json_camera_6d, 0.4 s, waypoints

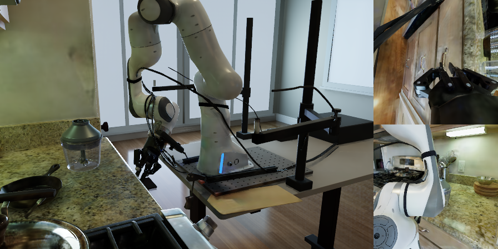R -179 200 1170, -33 81 -48, -63 -57 -53, 26. Camera 416, 0 -97 -25
{"arm": {"position": [-0.179, 0.200, 1.170], "rotation": [0.703, -0.126, -0.700, -0.627, -0.573, -0.528], "gripper": 0.026}}

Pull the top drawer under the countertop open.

{"arm": {"position": [-0.187, 0.220, 1.173], "rotation": [0.671, -0.115, -0.733, -0.622, -0.624, -0.472], "gripper": 0.025}}
